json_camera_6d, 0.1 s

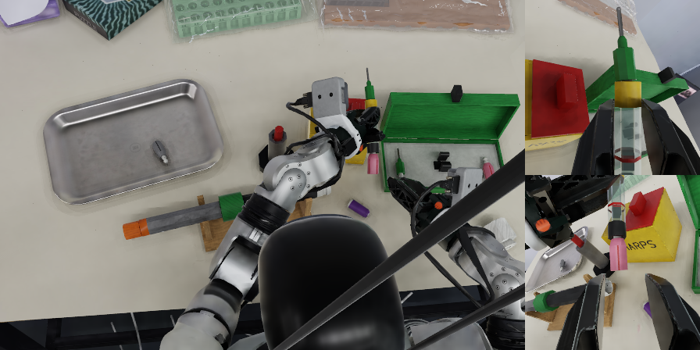R 208 12 874, -51 -61 61, 75 3 66, 28. L 169 -98 906, 57 -48 67, 74 -7 -67, 18. Camera 908, 0 -48 -87
{"right": {"position": [0.208, 0.012, 0.874], "rotation": [0.416, -0.794, -0.444, 0.753, 0.027, 0.657], "gripper": 0.028}, "left": {"position": [0.169, -0.098, 0.906], "rotation": [-0.368, -0.875, -0.314, 0.735, -0.067, -0.674], "gripper": 0.018}}

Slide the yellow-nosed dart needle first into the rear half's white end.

{"right": {"position": [0.188, -0.007, 0.871], "rotation": [0.389, -0.807, -0.444, 0.737, -0.016, 0.676], "gripper": 0.034}, "left": {"position": [0.156, -0.094, 0.899], "rotation": [-0.360, -0.860, -0.363, 0.712, -0.001, -0.702], "gripper": 0.000}}
